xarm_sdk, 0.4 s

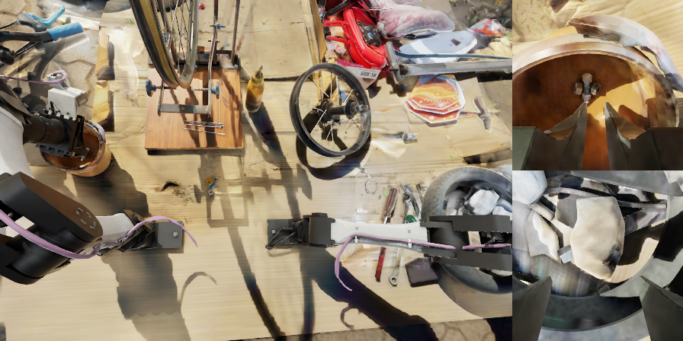R -51 -762 95, 13 -44 -89, -97 -26 -1, 85. L 220 377 78, 30 -11 -95, -27 -96 3, 17. Camera -6 0 712, 26 -13 -96, -3 -99 12
right.set_servo_cartesian([-50.6, -761.8, 94.5, -179.6, -27.2, -75.0])
right.set_gripper_position(829)
left.set_servo_cartesian([219.6, 377.3, 78.0, 178.3, -18.3, -14.9])
left.set_gripper_position(169)

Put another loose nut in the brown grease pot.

right.set_servo_cartesian([-50.6, -761.9, 94.7, -179.6, -27.2, -75.0])
right.set_gripper_position(828)
left.set_servo_cartesian([212.8, 351.1, 157.0, 182.1, -19.4, -11.6])
left.set_gripper_position(271)
